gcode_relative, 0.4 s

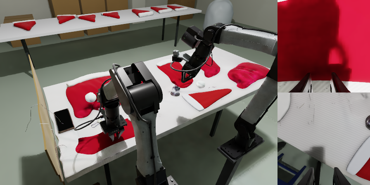R 296 -131 225, 30 19 -93, 50 -86 -1, 24. L 309 230 24, 2 0 -100, -1 -100 0, 24. Camera -230 419 659, 71 -41 -57, -50 -86 0

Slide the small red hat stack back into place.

T1 G91 G1 X0.0 Y0.0 Z0.0 A0.0 B0.0 C0.0 S25.2
T2 G91 G1 X-0.2 Y0.0 Z-0.1 A0.0 B-0.1 C0.0 S25.0
